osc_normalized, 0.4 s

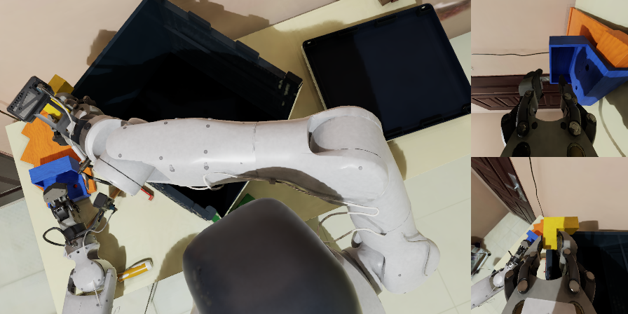R 535 164 425, 76 40 -52, 46 -89 -2, 27. L 508 335 92, 100 -5 -5, -5 0 -100, 28. Camera 169 -7 1166, 16 -10 -98, -51 -86 0

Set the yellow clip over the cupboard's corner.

[0.004, -0.004, -0.014, -0.006, -0.003, -0.030, 1.00, -0.001, -0.005, 0.004, 0.000, 0.000, 0.000, 0.54]
